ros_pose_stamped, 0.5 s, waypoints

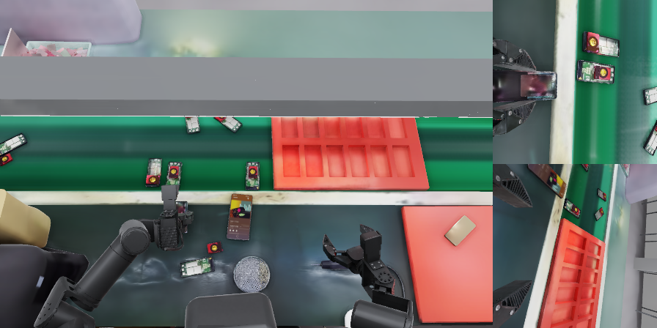R 369 -325 190, 78 23 -59, 27 -96 -2, 108. L 453 185 45, 47 2 -88, 4 -100 0, 51. Camera 67 -26 1334, 41 -1 -91, 0 -100 1
right_pose: {position: {x: 0.3687, y: -0.3251, z: 0.1905}, orientation: {x: -0.883, y: -0.116, z: -0.449, w: 0.071}}
right_gripper: {position: 0.1080}
left_pose: {position: {x: 0.4533, y: 0.1853, z: 0.0450}, orientation: {x: -0.970, y: -0.022, z: -0.240, w: 0.004}}
left_gripper: {position: 0.0508}

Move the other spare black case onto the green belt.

left_pose: {position: {x: 0.5266, y: 0.1627, z: 0.0446}, orientation: {x: -0.970, y: -0.013, z: -0.241, w: 0.001}}
left_gripper: {position: 0.0386}
